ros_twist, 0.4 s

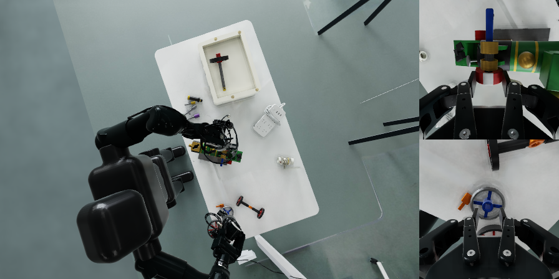R 312 -291 68, 2 0 -100, 51 -86 1, 39. L 407 67 212, 14 -24 -96, -83 50 -25, 42. Camera 334 84 1414, 1 4 -100, 95 -32 0

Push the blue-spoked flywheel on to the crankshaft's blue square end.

right_twist: {linear: {x: -0.002, y: 0.000, z: -0.020}, angular: {x: -0.03, y: 0.00, z: 0.03}}
right_gripper: {position: 0.040}
left_twist: {linear: {x: 0.000, y: 0.000, z: 0.000}, angular: {x: 0.00, y: 0.00, z: 0.00}}
left_gripper: {position: 0.000}
